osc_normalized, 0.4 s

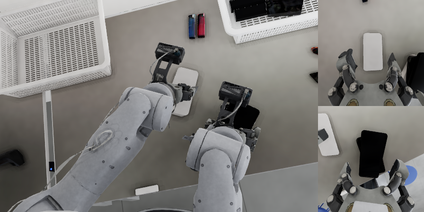R 344 -222 85, 43 -14 -89, -31 -95 0, 117. L 475 -76 66, 54 -15 -83, -27 -96 0, 92. Camera 153 -196 890, 29 19 -94, 6 -98 -19

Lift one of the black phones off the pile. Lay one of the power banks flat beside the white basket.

[0.084, -0.019, -0.269, 0.030, 0.091, 0.002, -0.93, 0.082, -0.022, -0.264, 0.033, 0.100, 0.006, -0.52]
